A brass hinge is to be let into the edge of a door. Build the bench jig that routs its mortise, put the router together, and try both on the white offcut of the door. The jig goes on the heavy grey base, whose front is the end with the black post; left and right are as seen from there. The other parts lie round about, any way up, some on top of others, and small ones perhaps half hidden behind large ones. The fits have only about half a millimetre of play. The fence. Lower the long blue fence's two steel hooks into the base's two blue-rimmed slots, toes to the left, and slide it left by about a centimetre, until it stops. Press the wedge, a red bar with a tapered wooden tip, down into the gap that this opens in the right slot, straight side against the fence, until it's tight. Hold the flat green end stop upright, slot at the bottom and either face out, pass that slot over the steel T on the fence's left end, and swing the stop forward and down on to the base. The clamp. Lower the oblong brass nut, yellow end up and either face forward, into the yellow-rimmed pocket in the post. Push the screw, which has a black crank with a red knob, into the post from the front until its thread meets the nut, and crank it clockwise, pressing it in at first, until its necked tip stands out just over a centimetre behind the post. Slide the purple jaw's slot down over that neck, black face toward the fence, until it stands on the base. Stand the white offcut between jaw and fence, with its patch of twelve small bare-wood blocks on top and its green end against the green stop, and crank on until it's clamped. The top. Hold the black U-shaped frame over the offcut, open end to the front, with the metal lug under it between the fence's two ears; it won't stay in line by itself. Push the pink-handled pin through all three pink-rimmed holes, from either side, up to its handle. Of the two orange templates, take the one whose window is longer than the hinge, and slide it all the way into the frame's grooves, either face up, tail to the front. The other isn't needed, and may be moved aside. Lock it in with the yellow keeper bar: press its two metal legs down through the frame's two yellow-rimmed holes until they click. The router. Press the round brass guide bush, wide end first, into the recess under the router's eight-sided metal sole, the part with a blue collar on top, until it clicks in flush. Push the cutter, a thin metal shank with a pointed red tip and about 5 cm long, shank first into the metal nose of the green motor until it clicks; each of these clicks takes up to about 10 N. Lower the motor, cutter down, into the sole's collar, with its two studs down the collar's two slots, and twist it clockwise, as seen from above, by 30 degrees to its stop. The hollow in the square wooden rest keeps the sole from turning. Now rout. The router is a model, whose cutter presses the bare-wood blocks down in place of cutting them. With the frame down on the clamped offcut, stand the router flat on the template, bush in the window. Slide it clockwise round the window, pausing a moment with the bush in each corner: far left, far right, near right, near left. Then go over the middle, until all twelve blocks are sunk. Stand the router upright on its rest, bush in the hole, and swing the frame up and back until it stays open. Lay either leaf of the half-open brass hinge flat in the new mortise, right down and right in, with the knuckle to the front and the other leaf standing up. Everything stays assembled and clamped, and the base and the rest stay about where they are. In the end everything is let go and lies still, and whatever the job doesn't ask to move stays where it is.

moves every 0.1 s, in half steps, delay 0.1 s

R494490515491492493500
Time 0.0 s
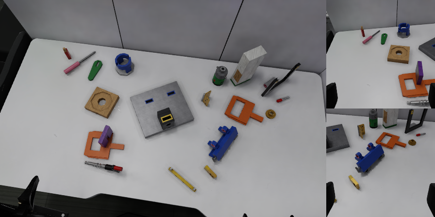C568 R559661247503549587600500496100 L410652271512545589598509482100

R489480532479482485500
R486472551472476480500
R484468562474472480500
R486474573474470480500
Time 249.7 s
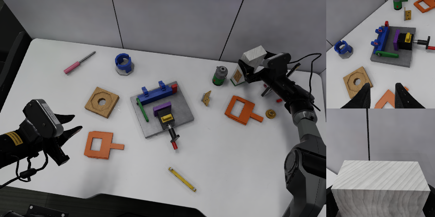C568 R573683374458526587590501544077 L445643300549567556559522422026

R500498500502500500460
R500498500500500500460
R500498500500500500460
hold
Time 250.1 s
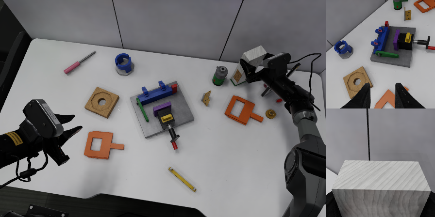C568 R573683374458526587590501544070 L445643300549567556559522422026

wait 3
R500482500 L528498511495510495534
R500466500 L558496521492518489534
R500454500502500502490 L577494526491524485520
R500432502507504503490 L586500530487524482500
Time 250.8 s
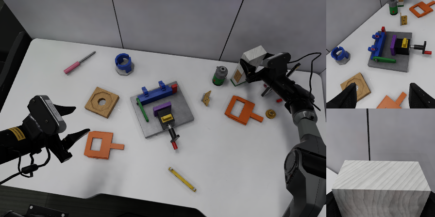C568 R573683374458527586590501544070 L450642301554565553555519419058

R498410502511506504490 L589500532489524482500
R496392503515508504490 L589500534488524480500
R494408501513506504490 L563500524491516485500
R490404500513508508490 L563502524493514485500
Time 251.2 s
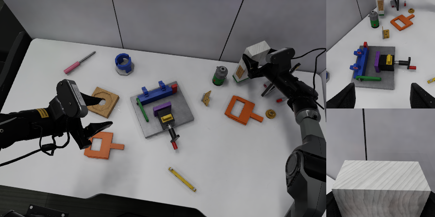C568 R574675375461526588591500540070 L463643307566563540545509411059

R489398496514510512490 L569504527491514483500
R487386494516514513490 L583506535490518479500
R489402494516510510490 L561504524491512485500
R474416488511506516490 L561506524493512485500
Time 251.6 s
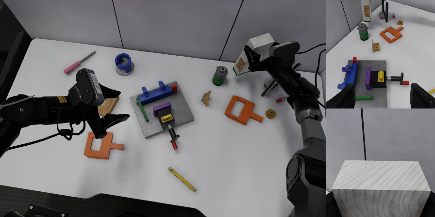C568 R573665375466520592594502535070 L474643311575558532538502408059

R458430481506502523490 L568508529493512483500
R443436477501502530490 L579512535492514479500
R455442483504500524490 L557510525493510485500
R448446480502500526490 L557514525493508485500
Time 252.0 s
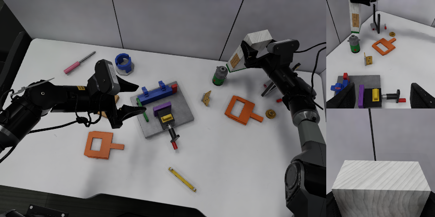C568 R567659373467518593594512532070 L484645316581552525532496405059

R441450473499500531490 L566516529493508483500
R445454473497500531490 L564516530493508483500
R434454467496498535490 L561520526493508483500
R429454461494498539490 L557520525493506483500
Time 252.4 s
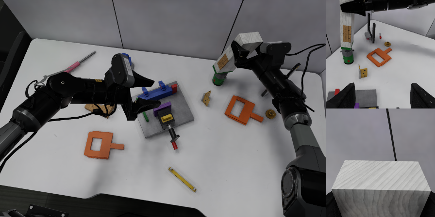C568 R558657369465517592592526530070 L494647321586546520527491404059

R444456467497498533490 L543516517496504487500
R441456463496498535490 L526510510497502492500
R436458458492498538490 L512504502
R449460464495500533490 L508500501
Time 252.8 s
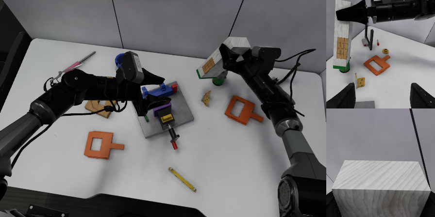C568 R548656364463518591586544527070 L499650324589541519526488404059

R444462459494498536490 L506502499
R439464451492498538490 L506504499
R453464459493500532490 L506504497
R448466454492500534490 L504504497
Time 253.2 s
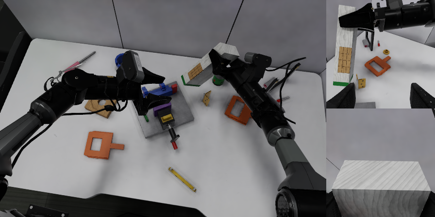C568 R539656357460519590578559521070 L500649325589541519526488404059

R447468448490500538490 L504502497
R458468456493500534490
R453472451492500536490
R452474443488500538490
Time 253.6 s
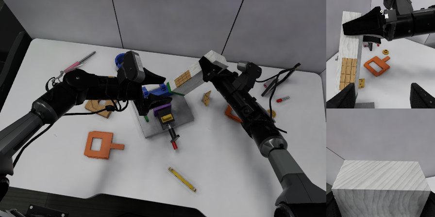C568 R531657350459521589568572514070 L500650325589541519526487404059

R462472454493500532490
R461474452491500532490
R463476451491502530490
R465478449491502532490
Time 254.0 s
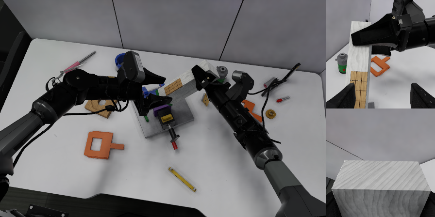C568 R525658342457524587557582506070 L500650325589541519526487404059

R474474466496500525490
R481472473500500522490
R484472474499500520490
R483472472499500520490
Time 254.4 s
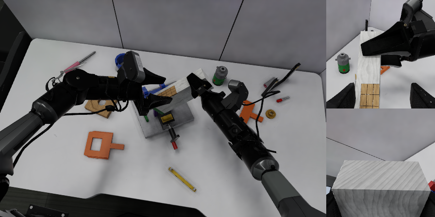C568 R521660336456526586549587499070 L500650325589541518526487404059

R484472474499500518490
R486472480501500516490
R487472482503500516490
R487472482503500516490
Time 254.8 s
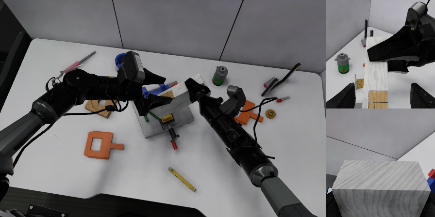C568 R519660332455527585544589495070 L500650325589541518525487404059

R487472482503500516490
R487472486503500516490
R492470491506500513490
R493468495508500511490
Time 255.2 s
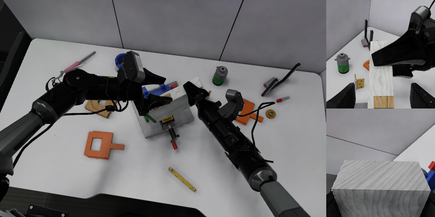C568 R518661330455528585541591492070 L500650324589541518525487404059

R495468497508498509490
R493466497510498509490
R493466497510498509490
R493466497509498507490
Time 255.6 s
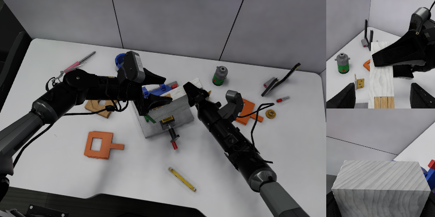C568 R518661330455528585540591491070 L500650324589541518525487404059

R494468499507498507490
R496478499505498505490
R496488501
R498492500
